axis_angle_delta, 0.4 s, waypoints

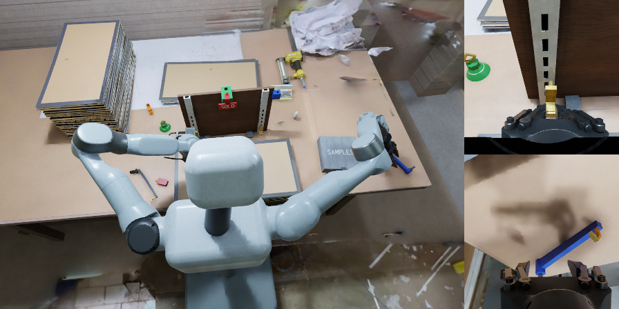R 320 -878 42, -34 -65 -68, 88 -47 0, 65. L 532 92 70, 64 -1 -77, -3 -100 -2, 16. Camera -193 -37 1215, 47 -3 -88, -9 -100 -1

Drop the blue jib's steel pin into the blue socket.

right position: 0.0 -0.9 -0.2; rotation: -0.91 0.17 -0.38 1.5; gripper: 6.6
left position: 0.2 0.2 -0.9; rotation: -0.44 -0.31 0.84 1.2; gripper: 0.0
